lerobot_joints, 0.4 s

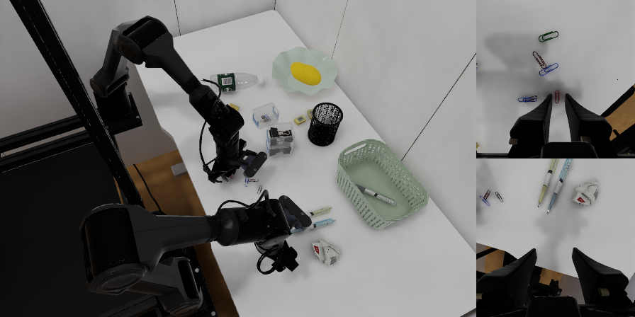R joints -4 72 -36 7 50 -25, 206 -296 108, 14 10 -99, 31 -95 -5, 64. L joints -58 122 -82 3 54 -2, 214 -35 18, -1 0 -100, -85 -52 0, 21. Camera 38 -514 883, 21 50 -84, 92 -40 -1
{"right_j1.pos": -3.7, "right_j2.pos": 71.8, "right_j3.pos": -36.0, "right_j4.pos": 6.8, "right_j5.pos": 50.5, "right_j6.pos": -25.1, "right_grip.pos": 64, "left_j1.pos": -58.4, "left_j2.pos": 122.1, "left_j3.pos": -82.2, "left_j4.pos": 3.1, "left_j5.pos": 54.1, "left_j6.pos": -2.0, "left_grip.pos": 21}

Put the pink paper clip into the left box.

{"right_j1.pos": -3.7, "right_j2.pos": 71.8, "right_j3.pos": -36.0, "right_j4.pos": 6.8, "right_j5.pos": 50.5, "right_j6.pos": -25.1, "right_grip.pos": 64, "left_j1.pos": -57.9, "left_j2.pos": 123.0, "left_j3.pos": -81.7, "left_j4.pos": 3.2, "left_j5.pos": 52.6, "left_j6.pos": -2.1, "left_grip.pos": 22}
